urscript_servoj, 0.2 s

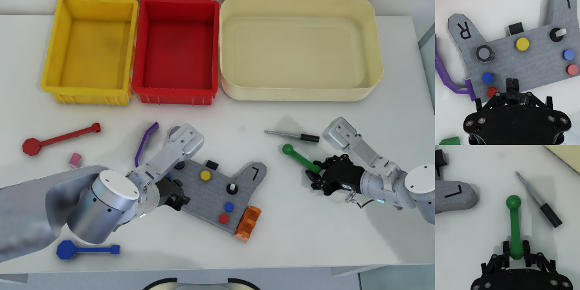R joints 69 72 -95 -102 62 23 17, 439 -224 29, 41 50 -77, 77 -63 0, 19. L joints -69 47 82 -122 -114 49 51, 384 59 81, 38 -32 -87, -63 -78 1, 0. Camera 162 5 857, 37 -3 -93, 2 -100 3
servoj([1.2074, 1.2646, -1.6643, -1.7859, 1.0814, 0.4080, 0.2979]) # right
rq_move(184) # right
servoj([-1.1957, 0.8199, 1.4352, -2.1250, -1.9881, 0.8465, 0.8982]) # left
rq_move(255) # left

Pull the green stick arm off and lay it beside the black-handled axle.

servoj([1.1874, 1.2527, -1.6680, -1.7719, 1.0750, 0.3918, 0.2931]) # right
rq_move(255) # right
servoj([-1.2269, 0.8257, 1.4647, -2.1285, -1.9873, 0.8269, 0.8849]) # left
